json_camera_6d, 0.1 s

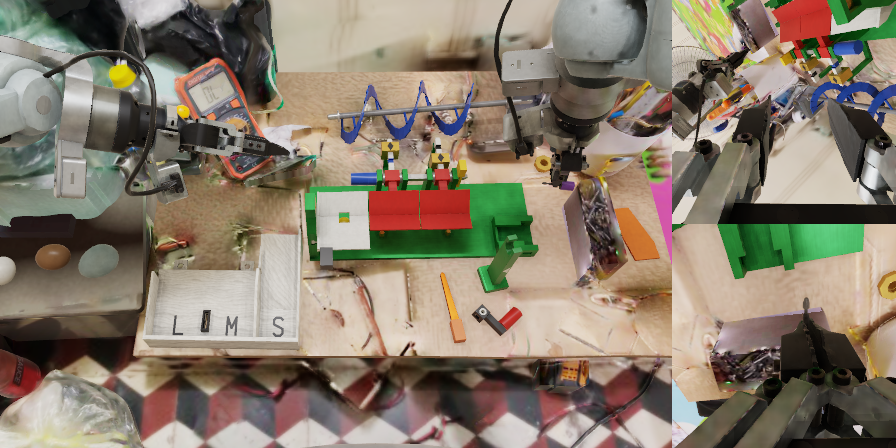R 311 -59 828, 17 46 87, 14 -89 44, 3. L -77 -91 728, 87 11 48, -47 -13 87, 35. Camera 844, -1 -44 -90
{"right": {"position": [0.311, -0.059, 0.828], "rotation": [-0.976, -0.049, 0.213, 0.141, -0.886, 0.442], "gripper": 0.003}, "left": {"position": [-0.077, -0.091, 0.728], "rotation": [-0.157, 0.986, 0.062, -0.468, -0.130, 0.874], "gripper": 0.035}}

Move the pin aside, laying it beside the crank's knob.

{"right": {"position": [0.313, -0.038, 0.833], "rotation": [-0.936, -0.195, 0.292, 0.309, -0.852, 0.422], "gripper": 0.000}, "left": {"position": [-0.077, -0.091, 0.727], "rotation": [-0.156, 0.986, 0.063, -0.468, -0.130, 0.874], "gripper": 0.036}}
